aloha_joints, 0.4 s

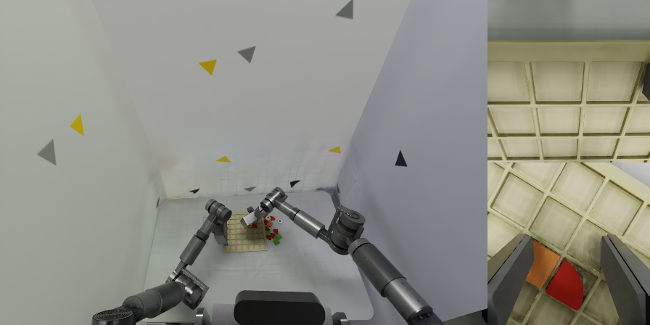R joints -21 108 12 -29 60 62 13, 593 48 34, 28 20 -94, 58 -82 0, 35. L joints -116 -104 121 -84 -9 108 -132, 511 177 18, 2 -14 -99, 100 10 0, 80. Camera -55 51 1262, 64 3 -76, 4 -100 -1
[-2.030, -1.824, 2.108, -1.462, -0.149, 1.883, -2.307, 1.00, -0.364, 1.881, 0.209, -0.500, 1.054, 1.079, 0.219, 0.44]

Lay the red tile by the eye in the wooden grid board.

[-2.030, -1.824, 2.108, -1.462, -0.149, 1.883, -2.307, 1.00, -0.410, 1.899, 0.412, -0.470, 0.717, 1.181, 0.614, 0.43]
